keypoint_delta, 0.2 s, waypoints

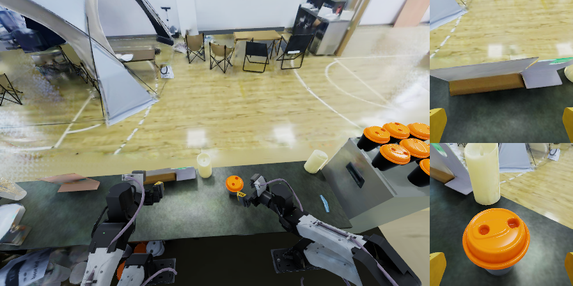R 133 723 350, -65 34 69, 73 1 68, 94. L -291 623 312, -3 51 86, 100 0 3, 93. Camera 850, -1 76 65, 100 2 0

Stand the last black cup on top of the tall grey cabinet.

R502511493496506490498505500 L500500500506501500497501500
